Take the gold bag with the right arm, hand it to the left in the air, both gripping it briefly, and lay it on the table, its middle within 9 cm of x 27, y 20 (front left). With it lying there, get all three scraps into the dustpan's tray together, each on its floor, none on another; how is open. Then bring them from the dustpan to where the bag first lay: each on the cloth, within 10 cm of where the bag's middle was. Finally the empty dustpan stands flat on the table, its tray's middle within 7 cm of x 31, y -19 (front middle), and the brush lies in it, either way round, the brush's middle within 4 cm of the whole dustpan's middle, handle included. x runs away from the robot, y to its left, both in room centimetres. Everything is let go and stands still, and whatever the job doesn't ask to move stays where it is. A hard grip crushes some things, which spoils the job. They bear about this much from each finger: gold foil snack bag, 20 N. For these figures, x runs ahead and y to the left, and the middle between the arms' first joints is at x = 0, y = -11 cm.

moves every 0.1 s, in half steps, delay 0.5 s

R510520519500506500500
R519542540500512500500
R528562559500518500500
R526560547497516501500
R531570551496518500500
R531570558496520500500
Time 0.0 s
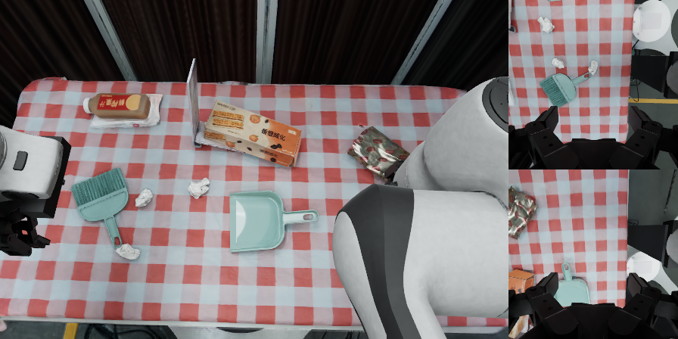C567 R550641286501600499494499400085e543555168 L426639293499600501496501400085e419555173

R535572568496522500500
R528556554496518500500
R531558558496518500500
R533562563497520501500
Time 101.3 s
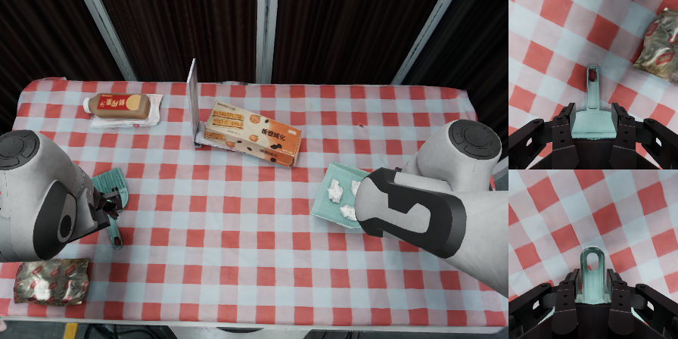C567 R576697311501600501455501411033e556552231 L421700307500600499409500458044e421550233

R561520516491522494490
R551518514491520496490
R549516513493518497490
R545514511493514497490
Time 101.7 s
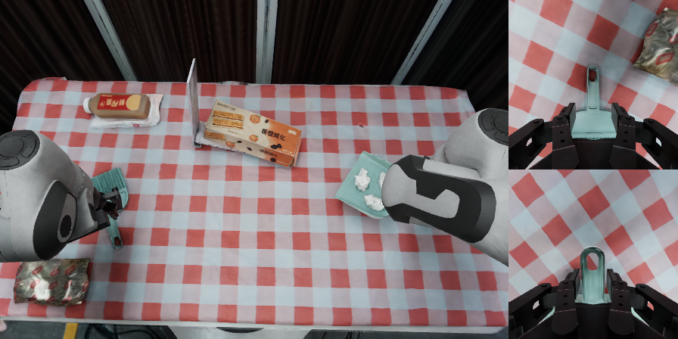C567 R588696313503600498441500419033e559554234 L421700307500600499409500458044e421550233

R541514510493512495490
R536516508493512495490
R534516507493510497490
R532516506493510497490
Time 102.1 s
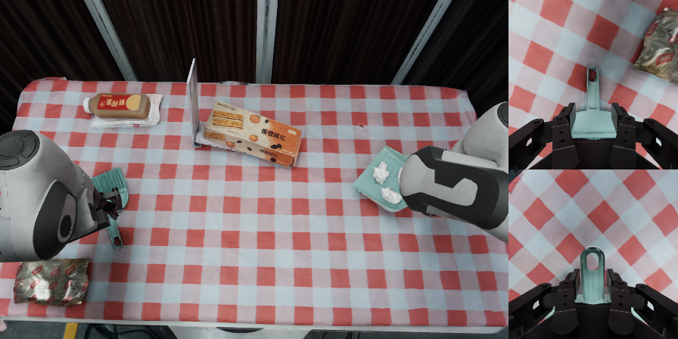C567 R598697315504600496430500428033e562556237 L421700307500600499409500458044e421550233

R532516506493508497490
R530516506493508497490
R524516505494506498490
R518516503494504498490
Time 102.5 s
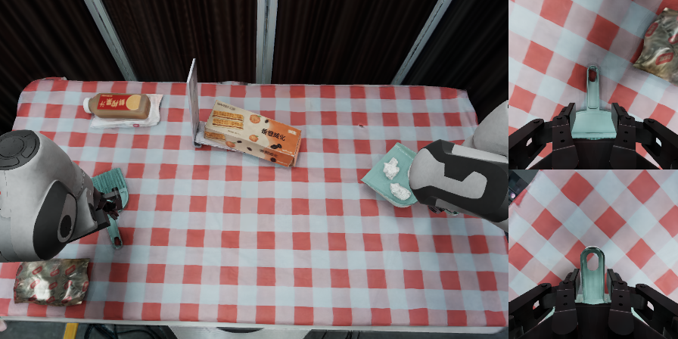C567 R602697316505600495426501432033e564557238 L421700307500600499409500458044e421550233

R514516501494502498490
R513516501494502498490
R513514501494502498490
R512514503494502498490
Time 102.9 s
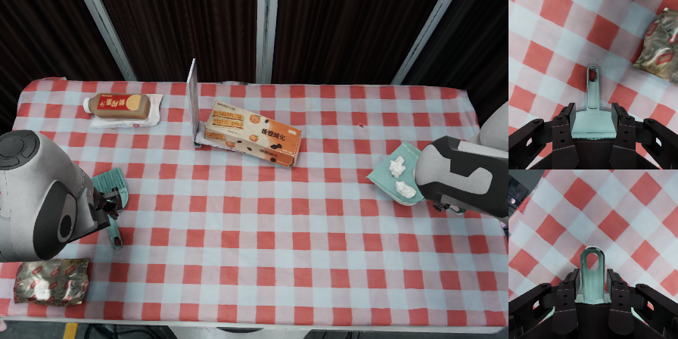C567 R605697316505600494424500435033e564558239 L421700307500600499409500458044e421550233

R512514503
R509510504
R506506502
hold
hold
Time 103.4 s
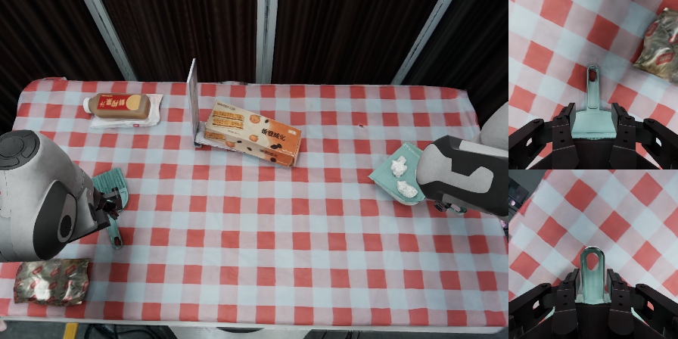C567 R606697316505600494423500436033e565558240 L421700307500600499409500458044e421550233

R496496499
R496496499
R496496499
R496496499
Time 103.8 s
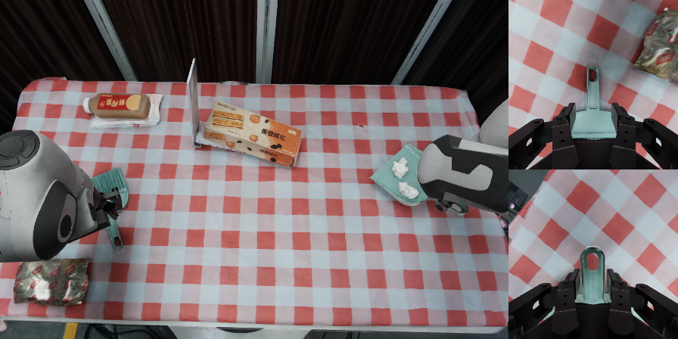C567 R607699317506599492422499437033e566559242 L421700307500600499409500458044e421550233

R496496499
R496496499
R496496499
R496496499
R496496499
R496496499
R497496497
R497496497
R497496497
R498498495
R498500495
R498500495
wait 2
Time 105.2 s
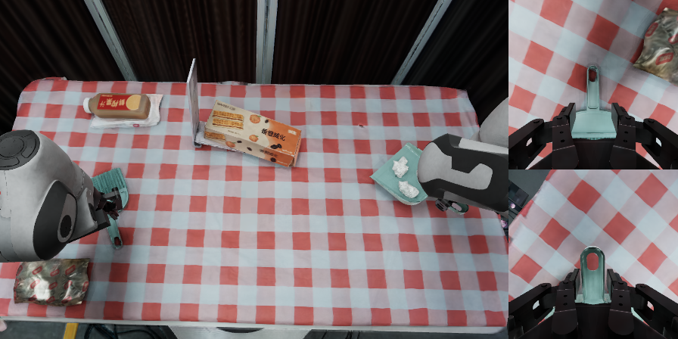C567 R607699317506599492423500437033e566559242 L421700307500600499409500458044e421550233

hold
hold
hold
R494490509488500491490
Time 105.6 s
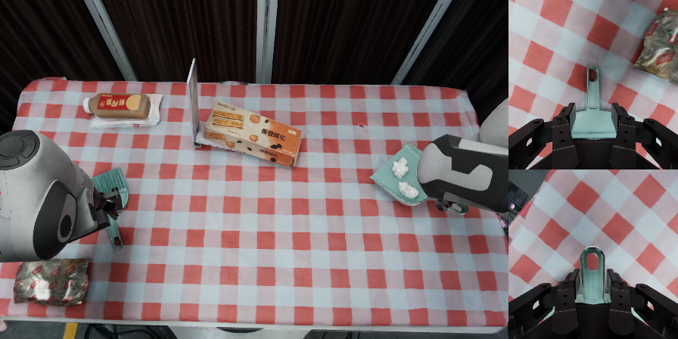C567 R607699317506599492423499437033e566559242 L421700307500600499409500458044e421550233

R490478515478500480490
R484466524468500472490
R484460535465498469490
R486458540463498468490
R491462544462500470490
R495470545464500471490
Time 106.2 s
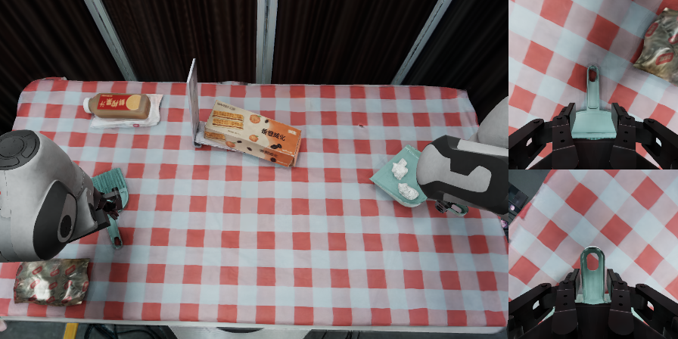C567 R606698316508599489423499437033e565559242 L421700307500600499409500458044e421550233

R496480548464500473490
R499492545468500477490
R500500543471500480490
R505508536478500485490
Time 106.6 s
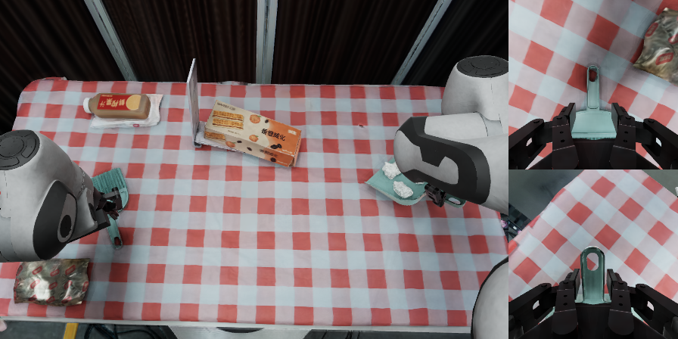C567 R602690317523593472423500436033e560559244 L421700307500600499409500458044e421550233

R507512531485500490490
R507516525490500494490
R508518518493500497490
R519508501493500497490
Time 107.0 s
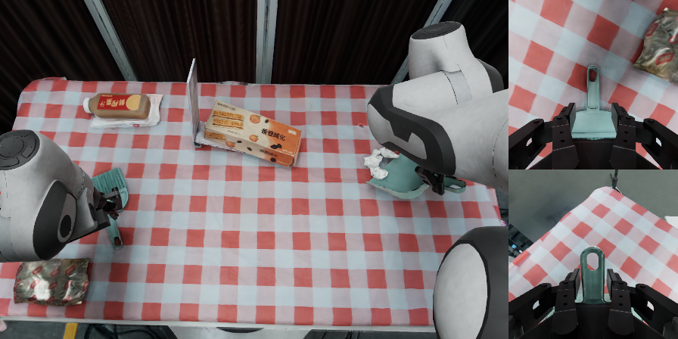C567 R599682321536583457423500437033e556562250 L421700307500600499409500458044e421550233

R530498484491498496490
R529478475502498505490
R522458472515496517490
R482468469520486525490
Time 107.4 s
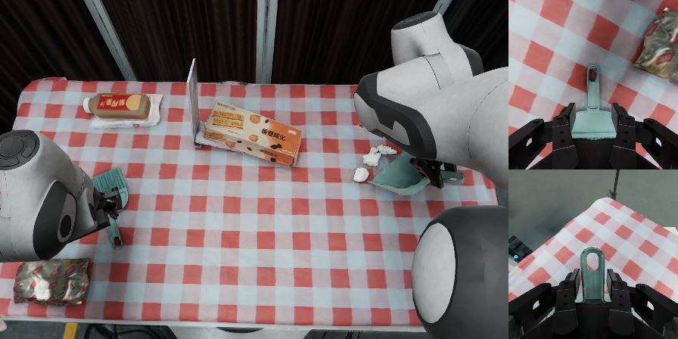C567 R599681323540578451422501437033e555566255 L421700307500600499409500458044e421550233

R443484464524476531490
R418504463520474530490
R397522461519472529490
R392532463517470528490
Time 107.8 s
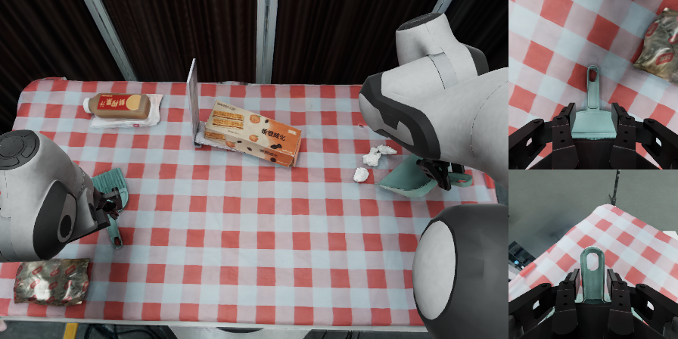C567 R603679321541576450422502438033e555565254 L421700307500600499409500458044e421550233

R392536468516470530490
R395536467516470530490
R397534466514470529490
R397532466512470529490
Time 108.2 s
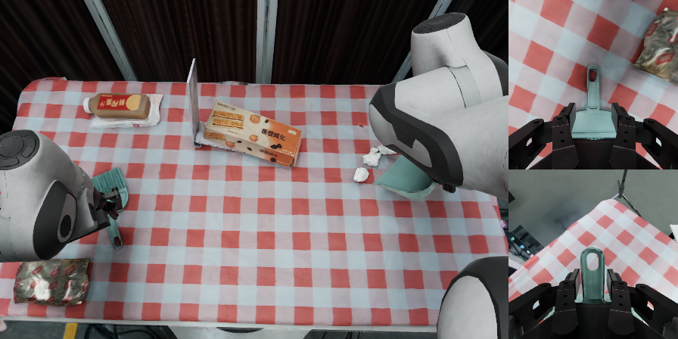C567 R599675318539584462428502431033e554558243 L421700307500600499409500458044e421550233

R422524473508478523490
R424524474508476523490
R420528474507474525490
R410532471509472527490
